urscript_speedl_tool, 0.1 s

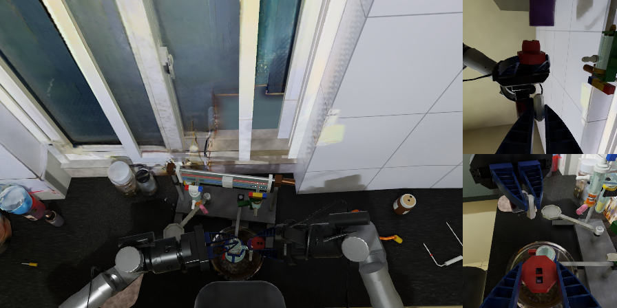R 63 1079 258, -87 49 9, 10 0 100, 38. L -12 1031 256, 98 4 22, -22 6 97, 11. Camera 1316, -1 89 45, 100 2 0

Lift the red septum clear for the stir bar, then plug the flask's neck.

speedl(in_tool([0.000, 0.000, 0.000, 0.00, 0.00, 0.00]), a=5) # right
rq_move(255) # right
speedl(in_tool([0.267, 0.069, 0.047, -0.08, 0.72, 0.12]), a=5) # left
rq_move(255) # left
